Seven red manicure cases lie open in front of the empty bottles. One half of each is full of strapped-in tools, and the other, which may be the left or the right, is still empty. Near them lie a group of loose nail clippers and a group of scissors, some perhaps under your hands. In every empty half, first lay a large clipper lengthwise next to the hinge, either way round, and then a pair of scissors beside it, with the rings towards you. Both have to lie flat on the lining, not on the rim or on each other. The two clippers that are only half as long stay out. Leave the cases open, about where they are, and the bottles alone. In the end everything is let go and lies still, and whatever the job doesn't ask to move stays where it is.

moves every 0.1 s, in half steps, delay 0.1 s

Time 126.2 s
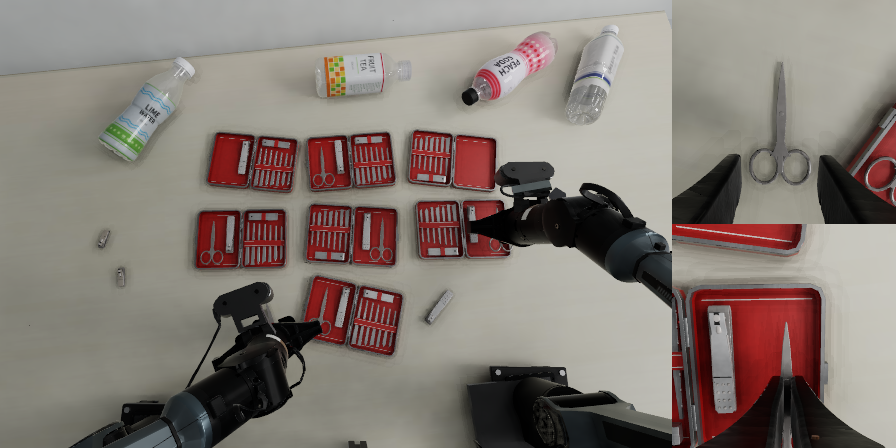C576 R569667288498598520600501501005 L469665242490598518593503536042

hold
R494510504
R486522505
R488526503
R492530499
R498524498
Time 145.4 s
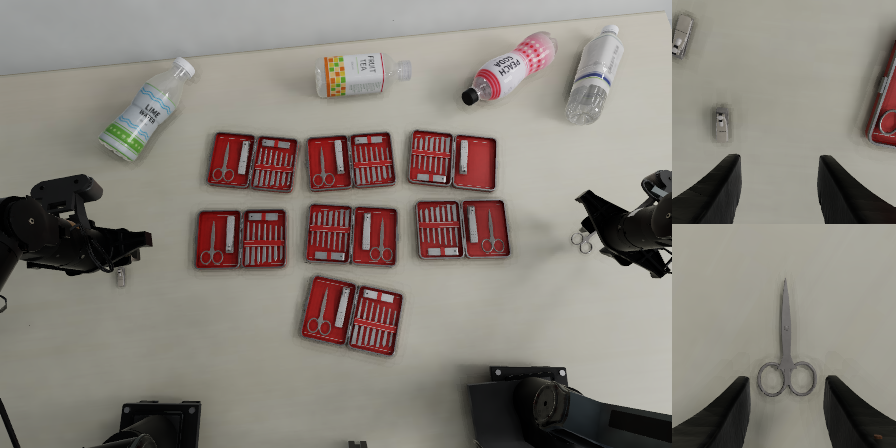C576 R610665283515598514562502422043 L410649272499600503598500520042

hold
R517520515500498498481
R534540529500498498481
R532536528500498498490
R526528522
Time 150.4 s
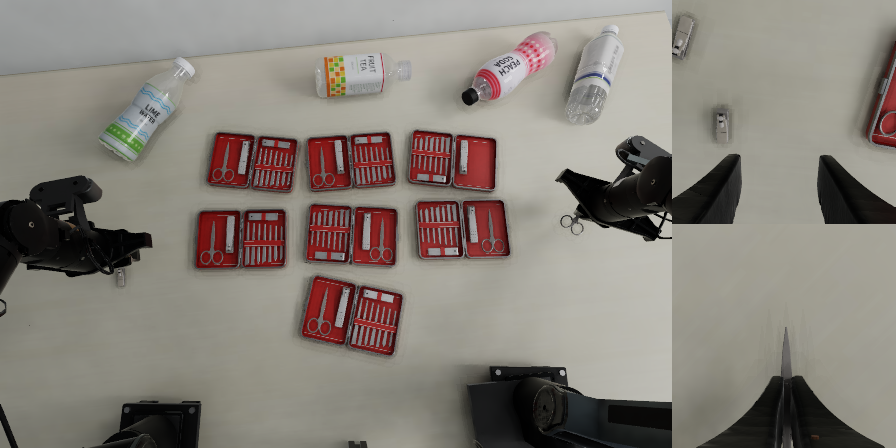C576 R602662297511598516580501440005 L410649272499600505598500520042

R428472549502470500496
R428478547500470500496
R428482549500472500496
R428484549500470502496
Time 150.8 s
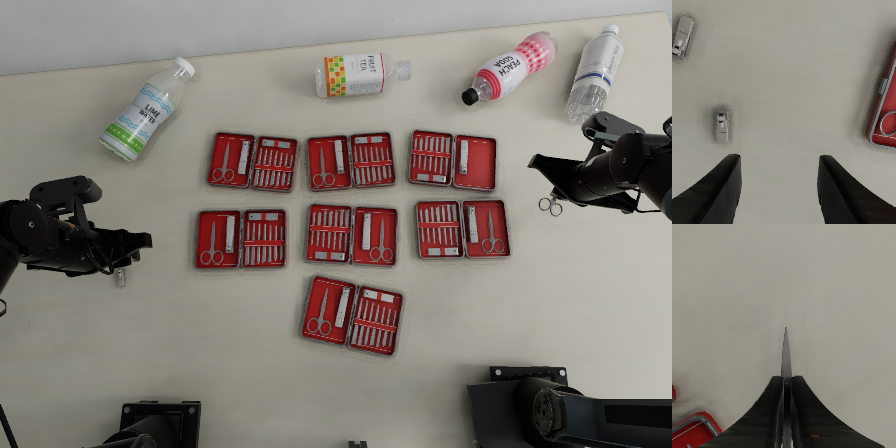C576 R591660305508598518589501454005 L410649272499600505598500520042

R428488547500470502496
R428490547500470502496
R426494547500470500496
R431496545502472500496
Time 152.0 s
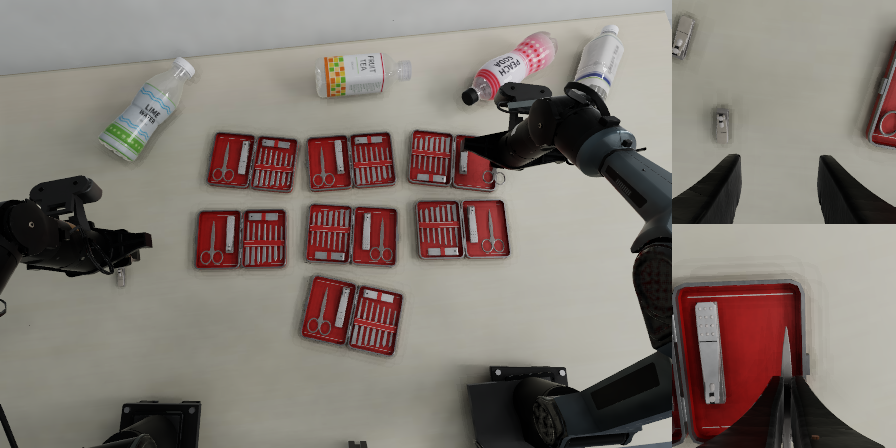C576 R569665320502598519599501486005 L410649272499600505598500520042

R489498509
R489502507
R490504505
R490500505
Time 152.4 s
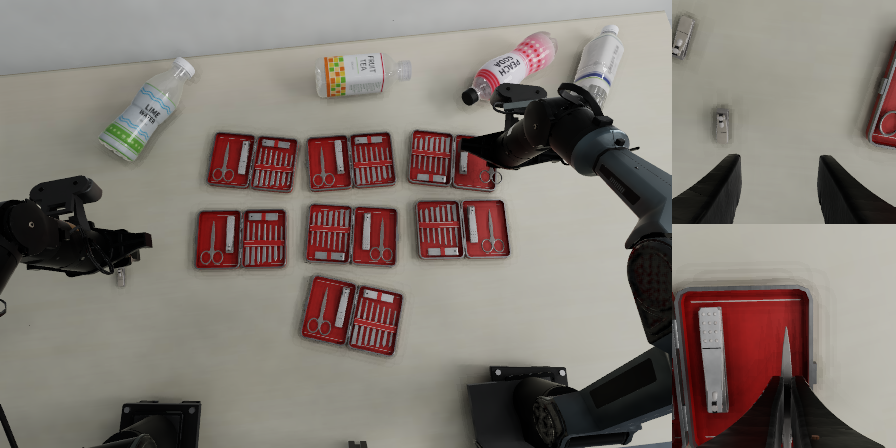C576 R568667321502598519599501487005 L410649272499600505598500520042

R492494503
R494490502
R494488502
R494488502
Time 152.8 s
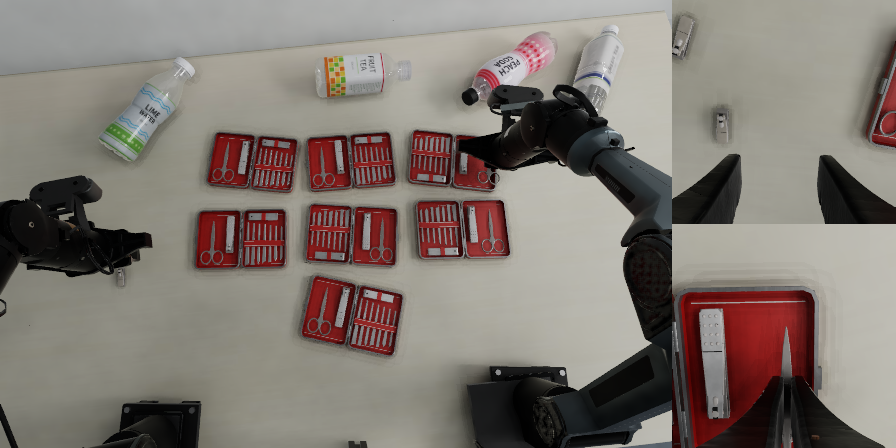C576 R568668321502598519599501487005 L410649272499600505598500520042

R494488502
R496488502
R496488502
R498490502
R500492500
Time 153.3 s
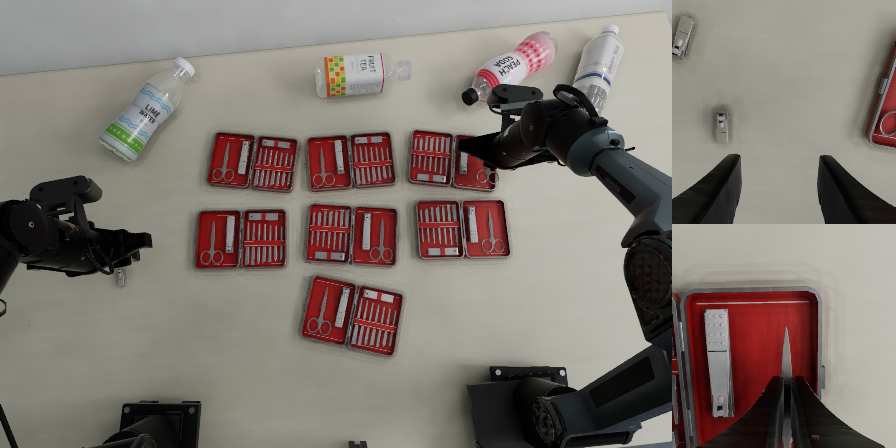C576 R567667321501598520599502487005 L410649272499600505598500520042

R500496500
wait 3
R494512500498498498495
R486524503
R486530503
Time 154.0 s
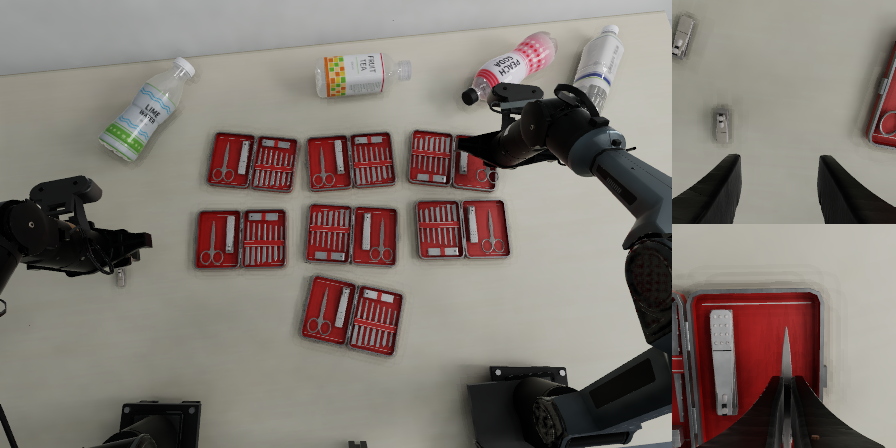C576 R566667321501598520599502488005 L410649272499600505598500520042

R494532504
R500524506
R504520504
R504518502
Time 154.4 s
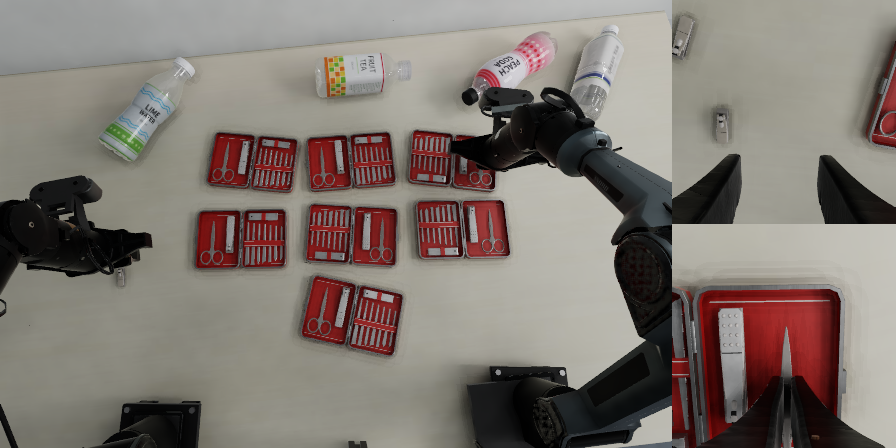C576 R564670321500598520599502488005 L410649272499600505598500520042

R504516502
R504514502
R504512500
R504512502
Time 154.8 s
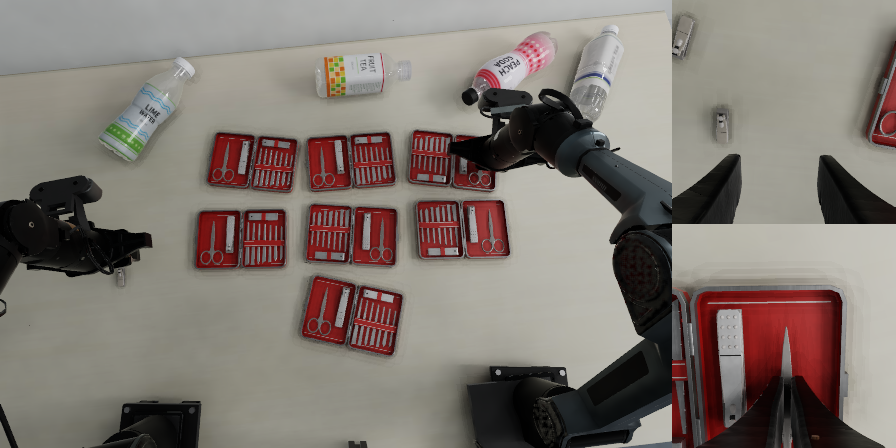C576 R564671321501598520599502488005 L410649272499600505598500520042

R504512502
R502510500
R502506500
hold
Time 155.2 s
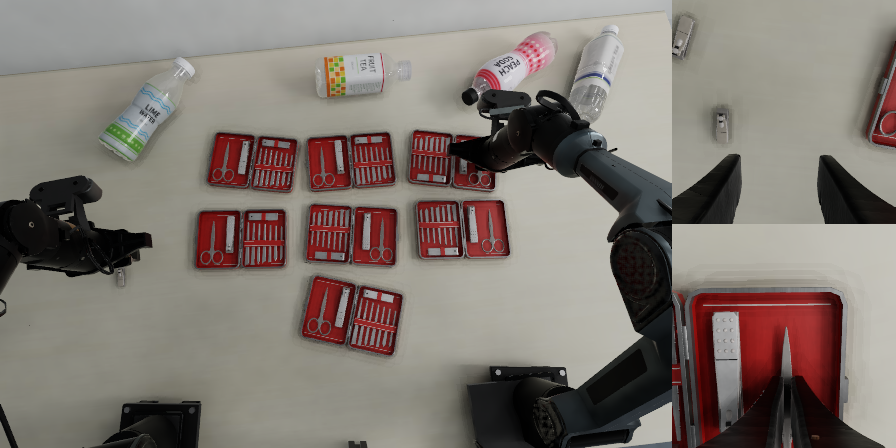C576 R565672321501598520599501488005 L410649272499600505598500520042

hold
R500500500500500500514
R500500500500500500512
R500500500500500500508
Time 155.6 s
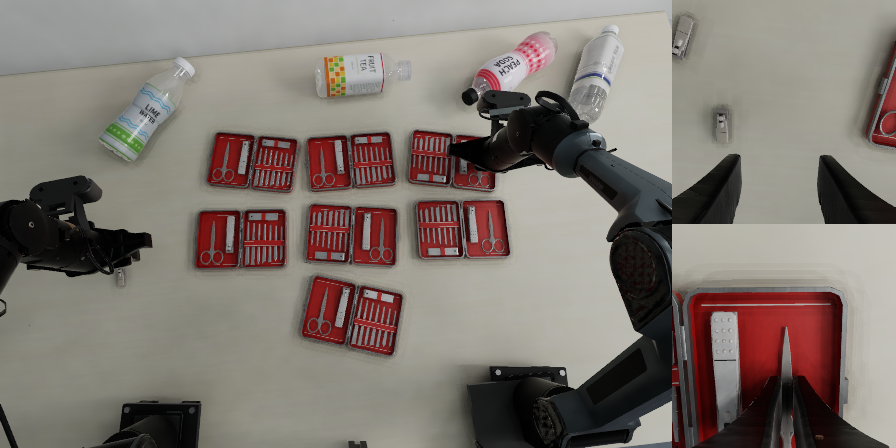C576 R565672321501598520599501488016 L410649272499600505598500520042

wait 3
R500482500
R500466500
R497442490498492500500
R491420481496484498500
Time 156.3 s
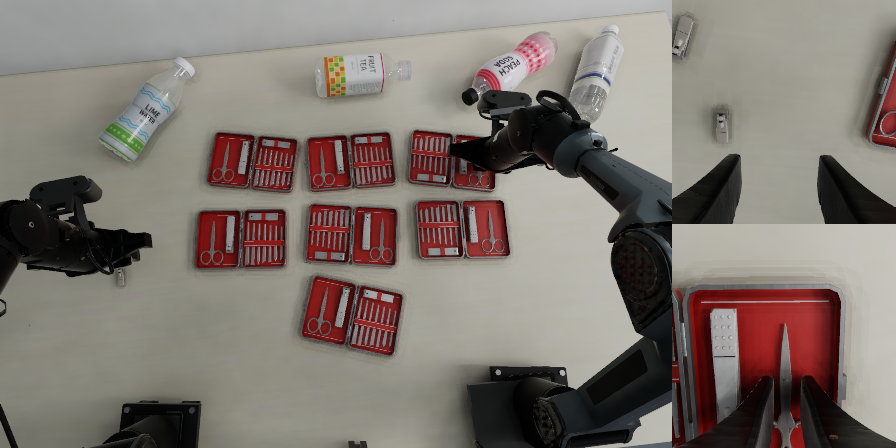C576 R565670320502598519599501488016 L410649272499600505598500520042

R484414469496476498527
R475418456496474500527
R470430444496474500515
R469442432494476500500
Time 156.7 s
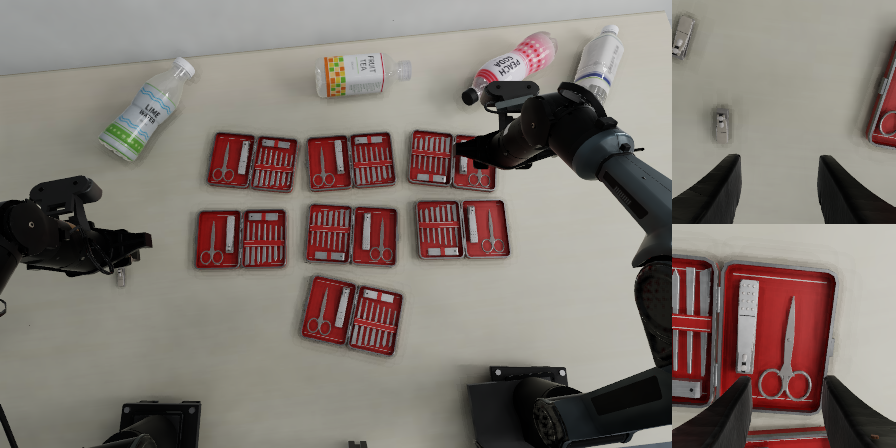C576 R563657316501598518600499502042 L410649272499600505598500520042

R467454423492476499500
R468458419492476499500
R466464417494476502500
R466468417494476502500
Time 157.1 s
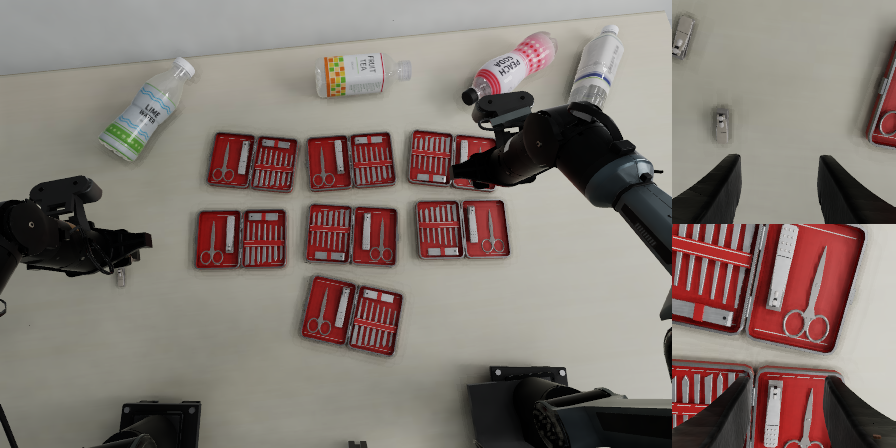C576 R558651304500599516599498515042 L410649272499600505598500520042

R466472417494476502500
R466476415494476500500
R466480415494476500500
R466482413494476500500
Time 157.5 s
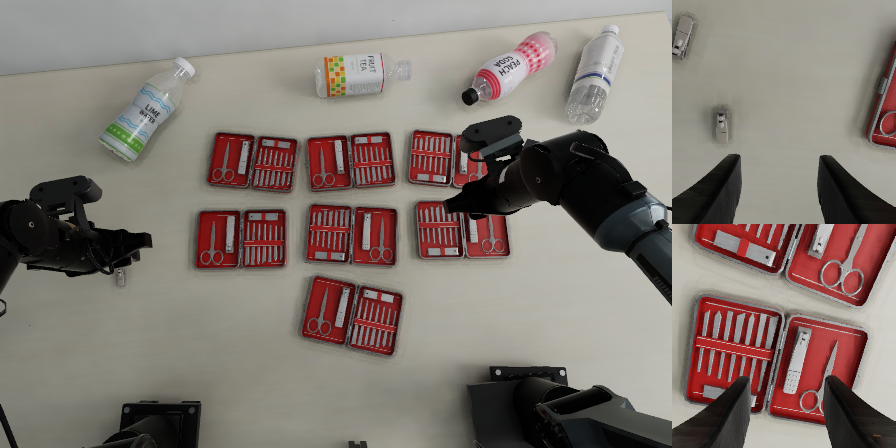C576 R552647291498599514596498528042 L410649272499600505598500520042

R466484413494476502500
R466486413494476502500
R468490413494476502500
R466492413494476500500
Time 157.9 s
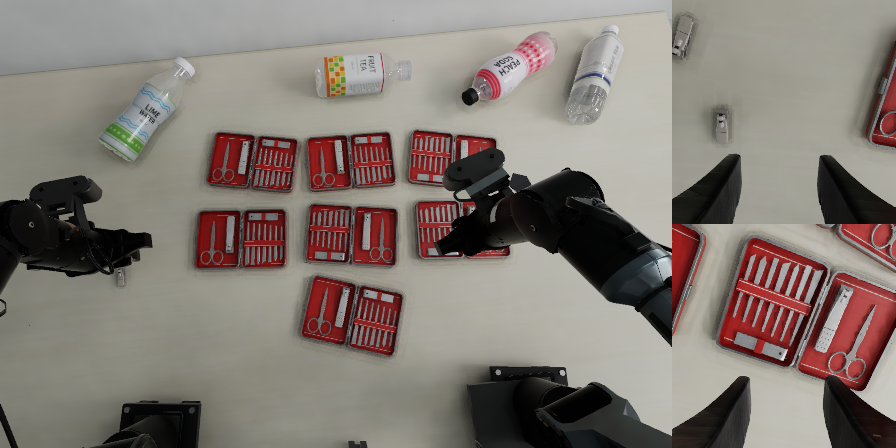C576 R547645278497599512591498540042 L410649272499600505598500520042

R468496411494476500500
R468498411494478500500
R470500412494480502500
R470502414494480502500
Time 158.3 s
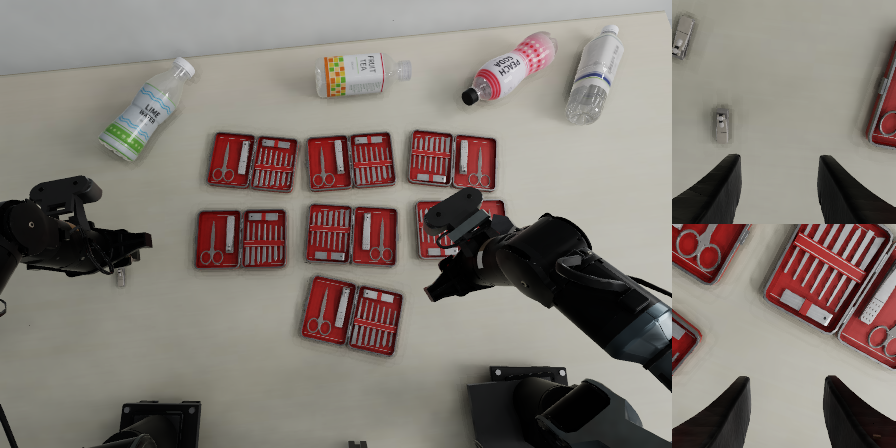C576 R541645265495599510584499554042 L410649272499600505598500520042

R472504420494480502500
R475506428494482502500
R480506438496486500500
R489504459496492500500
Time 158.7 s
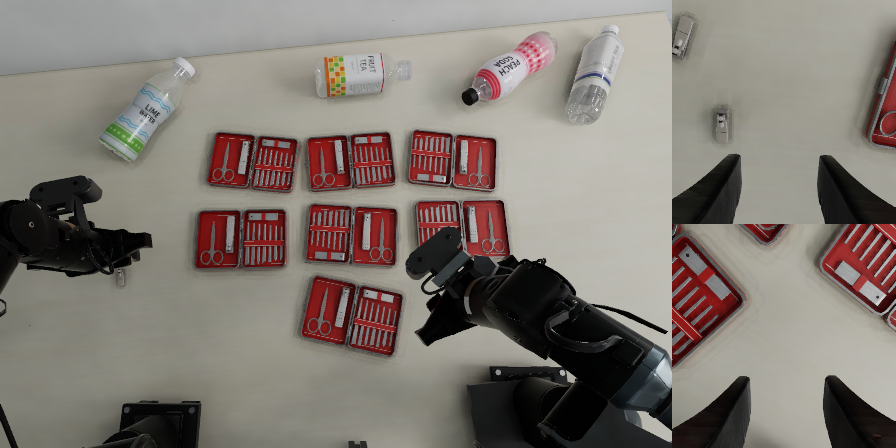C576 R537646254494600508578500563042 L410649272499600505598500520042

R492504467496494500500
R494504470496494502500
R492504469496494502500
R492504473
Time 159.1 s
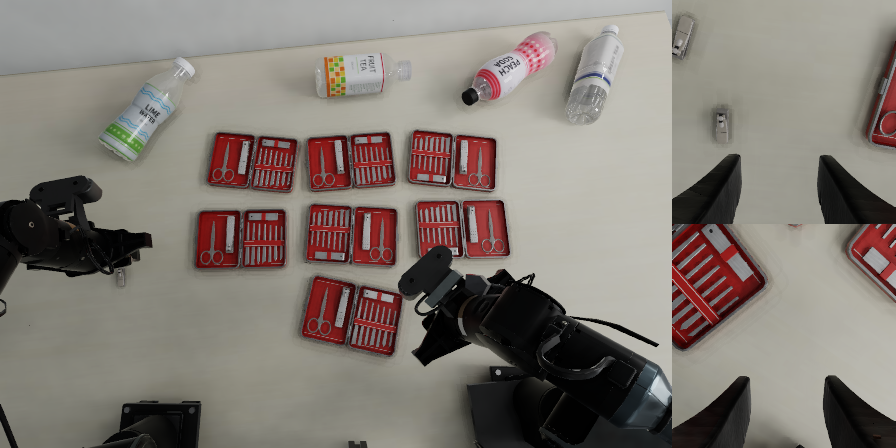C576 R536647249494600506575500566042 L410649272499600505598500520042

R490504477498496502500
R491502479
R491502479498496502500
R491502481498496502500
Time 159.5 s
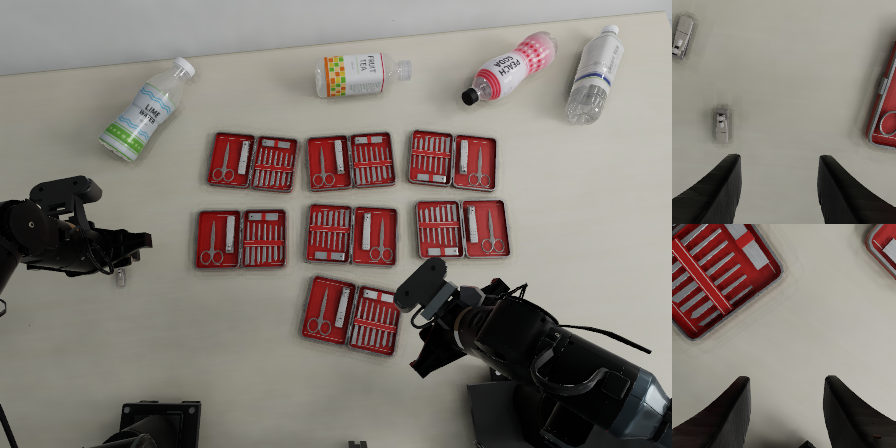C576 R535648246495600505573500568042 L410649272499600505598500520042

R493502485
R495500492
R496498494
R496498496
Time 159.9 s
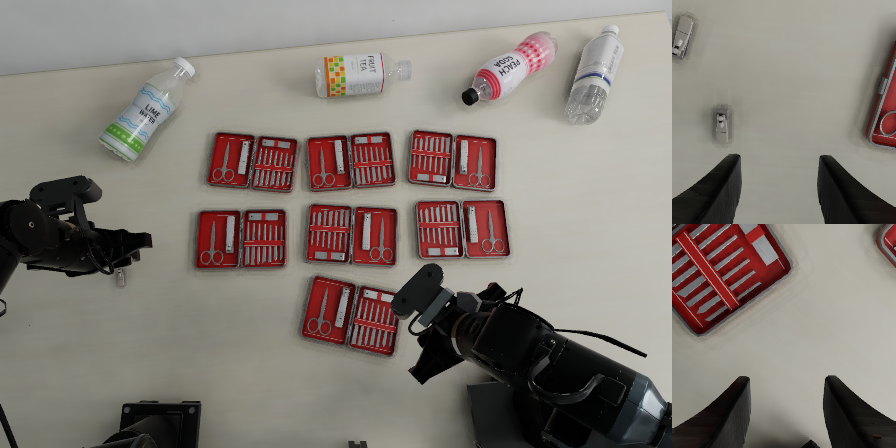C576 R534648245495600505572500569042 L410649272499600505598500520042

R496498496
R498498496
R498498496
hold
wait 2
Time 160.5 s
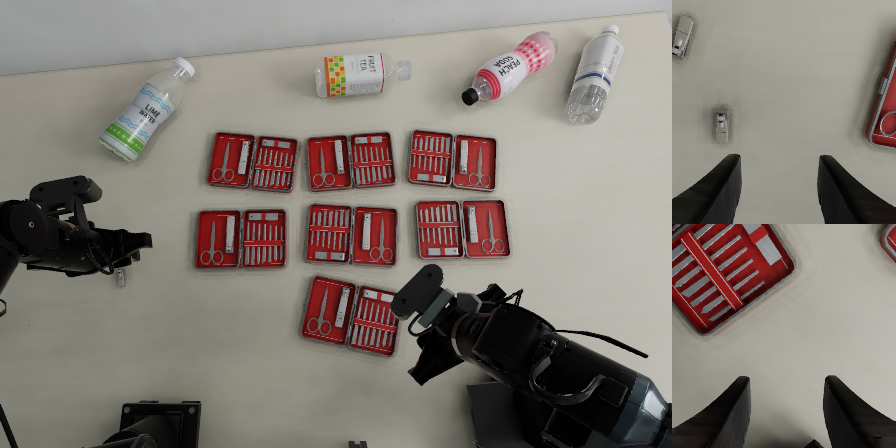C576 R534648245494600505572501569042 L410649272499600505598500520042

hold
hold
hold
hold
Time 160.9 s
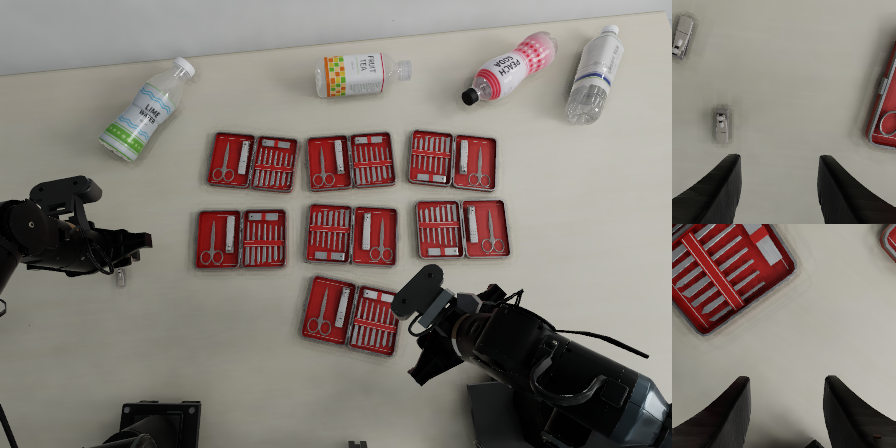C576 R534648245494600505572501569042 L410649272499600505598500520042

hold
hold
hold
hold
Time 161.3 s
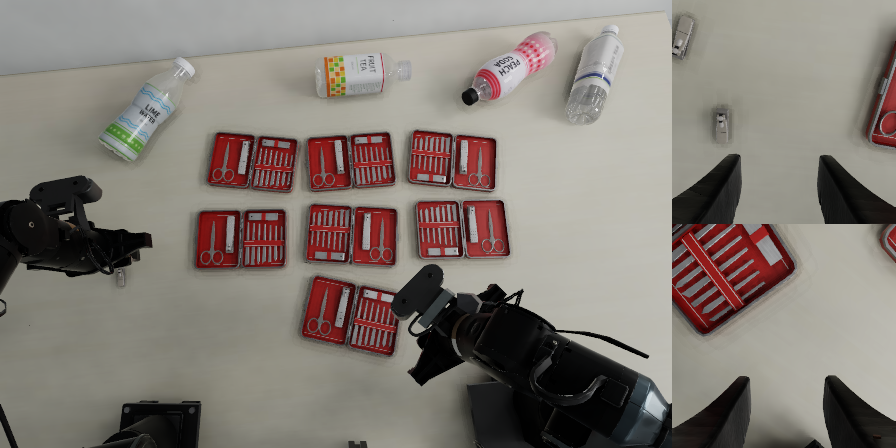C576 R534648245494600505572501569042 L410649272499600505598500520042

hold
hold
hold
hold
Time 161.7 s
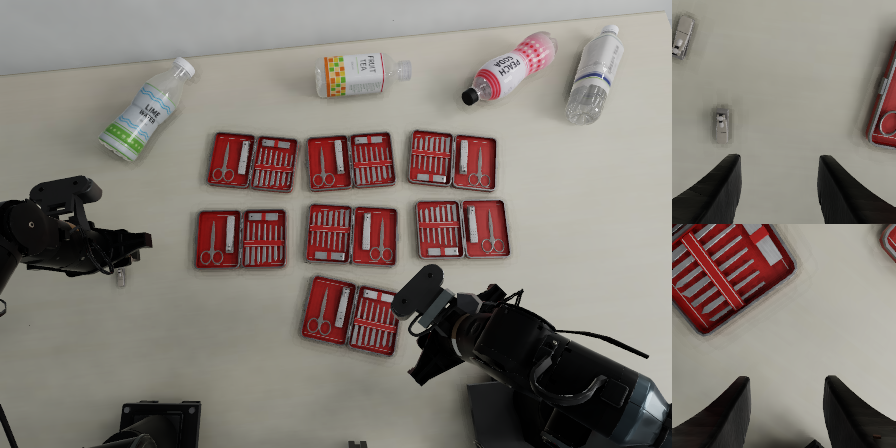C576 R534648245494600505572501569042 L410649272499600505598500520042

done
